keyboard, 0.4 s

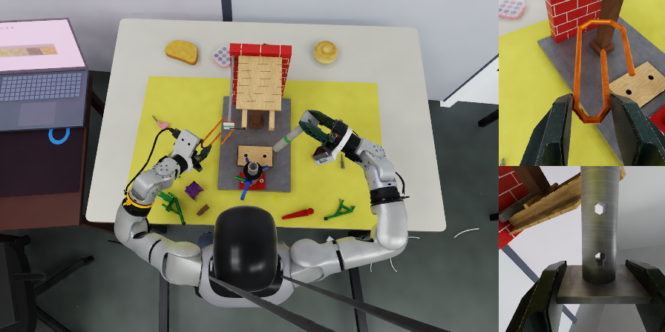R 143 711 337, -85 -8 52, -44 -43 -79, 44. L -116 866 330, 52 52 68, 81 -4 -58, 28. Camera 1024, 1 96 30, 100 -1 0

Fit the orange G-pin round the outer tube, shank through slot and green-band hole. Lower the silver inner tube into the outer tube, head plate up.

R> a29 r7 s34 i8 q13 l9 x44 L> d18 r24 s19 e16 x28
